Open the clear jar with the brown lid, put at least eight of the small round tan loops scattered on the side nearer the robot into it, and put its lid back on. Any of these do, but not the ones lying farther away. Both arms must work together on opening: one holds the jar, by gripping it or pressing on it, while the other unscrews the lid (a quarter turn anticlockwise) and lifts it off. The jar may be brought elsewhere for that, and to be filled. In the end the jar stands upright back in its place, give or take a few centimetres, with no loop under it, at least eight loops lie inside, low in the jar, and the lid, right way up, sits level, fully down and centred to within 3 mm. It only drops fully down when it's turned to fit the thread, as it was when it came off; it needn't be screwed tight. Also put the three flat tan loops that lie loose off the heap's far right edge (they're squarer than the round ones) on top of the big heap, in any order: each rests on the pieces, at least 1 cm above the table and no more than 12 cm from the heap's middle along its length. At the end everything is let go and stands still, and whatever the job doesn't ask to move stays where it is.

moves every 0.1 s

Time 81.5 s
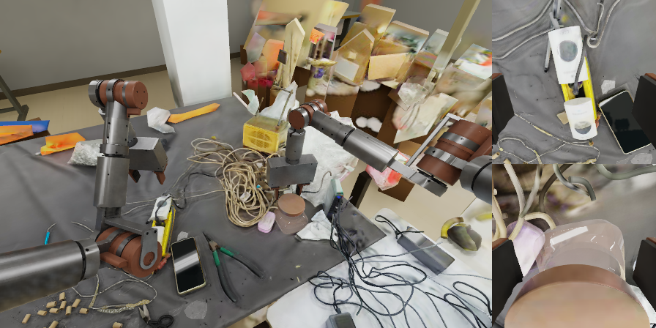C540 R534651382500600500599500516067e593582332 L427623374503599514599499488071e431606311 E500539

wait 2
R497500495500499500500e500502500
R490500484500496500500e502506499
R482501470500492500500e504510498
R478503456501488500500e505515496
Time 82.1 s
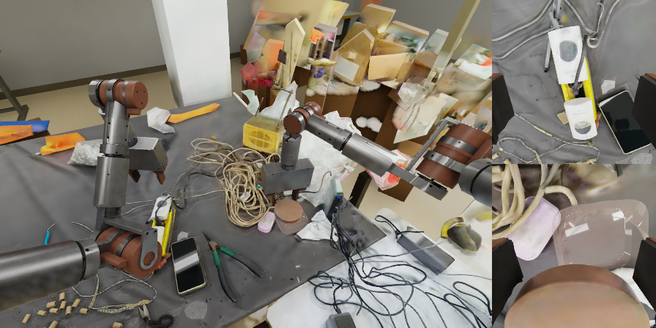C540 R528650372500600501597500524067e594585331 L427623374503599514599499488071e431606311 E500539

R479503446501487500500e507517495
R483505440499487500500e506517495
R488505442499487500500e506516495
R494504453500489500500e505513496
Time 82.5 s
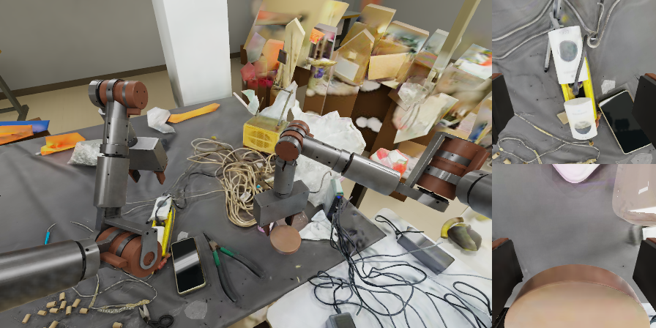C540 R522651348500600500591500542067e596591329 L427623374503599514599499488071e431606311 E500539

R498503470500493500500e503508497
R500502489e501503499
hold
hold
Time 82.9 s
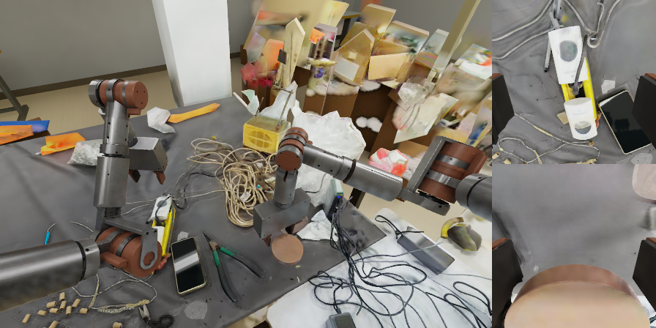C540 R522652342500600500589500546067e597593329 L427623374503599514599499488071e431606311 E500539

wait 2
R499518501e500508496
R499553501e501524489
R502561498e502528487
R503530496e501514493
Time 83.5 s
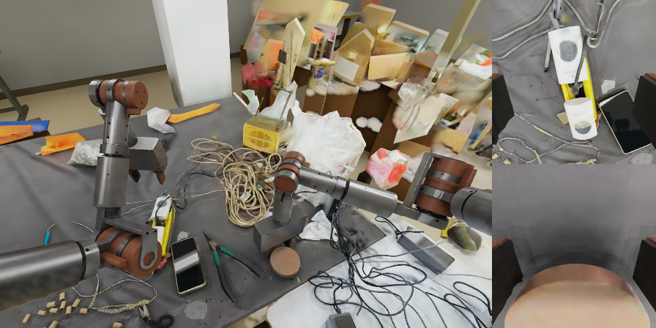C540 R522670342500600500589500546068e598601325 L427623374503599514599499488071e431606311 E500539

R501506499
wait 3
R500502500
R500505500
R500503500500500500514
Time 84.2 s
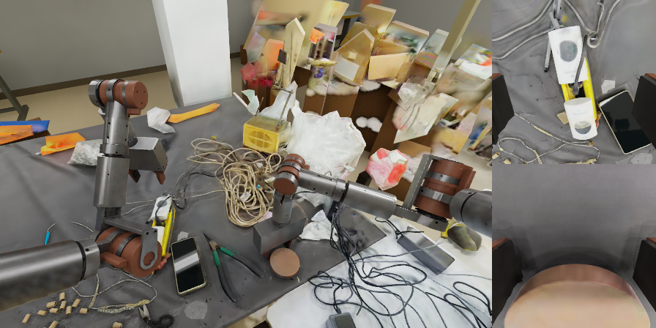C540 R522671342500600500589500546069e598602325 L427623374503599514599499488071e431606311 E500539

R500500499500500500505
hold
hold
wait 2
R499500503
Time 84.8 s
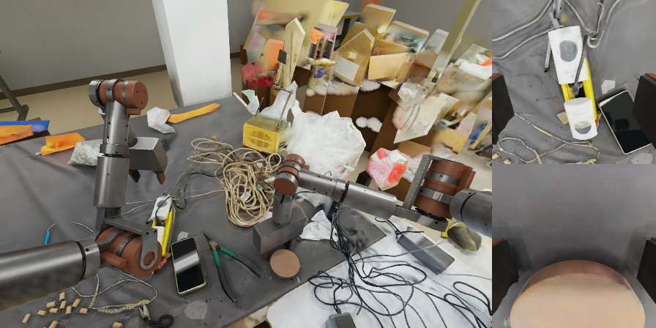C540 R522671342500600500589500546072e598602325 L427623374503599514599499488071e431606311 E500539

R498499505
R498499505
R498499504
R499493502
